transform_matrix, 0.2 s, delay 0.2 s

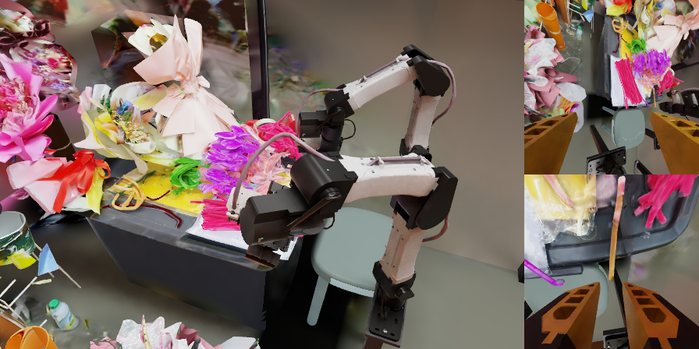R 267 -142 73, 8 -15 -99, 1 -99 15, 27. L 288 351 320, 56 -35 -75, 1 -90 43, 94. Camera 99 824 931, 27 -68 -68, -93 -36 -1
right matrix: 0.997 0.011 0.077 0.267 0.022 -0.989 -0.146 -0.142 0.075 0.147 -0.986 0.073; gripper: 0.027
left matrix: 0.826 0.010 0.563 0.288 0.250 -0.903 -0.350 0.351 0.505 0.430 -0.748 0.320; gripper: 0.094

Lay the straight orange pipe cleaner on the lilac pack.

right matrix: 0.998 -0.008 0.055 0.260 -0.001 -0.991 -0.136 -0.144 0.055 0.136 -0.989 0.064
left matrix: 0.826 0.008 0.563 0.288 0.249 -0.902 -0.352 0.351 0.505 0.431 -0.748 0.320
